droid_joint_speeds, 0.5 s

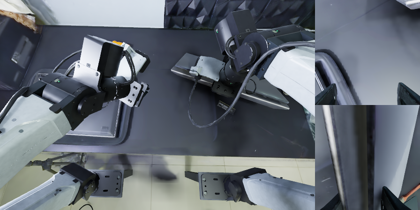R joints 16 84 67 -58 15 -54, 304 -189 142, 31 -19 -93, 87 -34 36, 35. L joints -24 68 48 -31 6 6, 287 80 150, 52 -36 -78, -54 -84 2, 64. Camera 57 15 558, 37 0 -93, 2 -100 0

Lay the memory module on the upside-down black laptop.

[-0.08, 0.15, 0.27, -0.20, -0.08, -0.04, 0.75, -0.20, 0.29, -0.17, 0.56, 0.03, 0.05, 0.41]
